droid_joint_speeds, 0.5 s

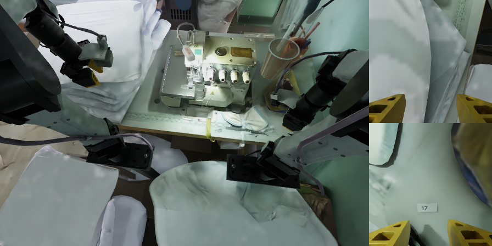R joints -29 85 39 -44 2 -87, 178 -330 36, -3 -1 -100, 84 -54 -2, 33. L joints 31 84 67 -80 13 113, 206 308 164, 2 -25 -97, -99 -15 2, 46. Camera -110 -21 581, 40 9 -91, 12 -99 -4

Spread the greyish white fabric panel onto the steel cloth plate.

[0.00, 0.00, 0.00, 0.00, 0.00, 0.00, 0.64, 0.00, 0.01, -0.11, 0.12, 0.00, 0.00, 0.53]
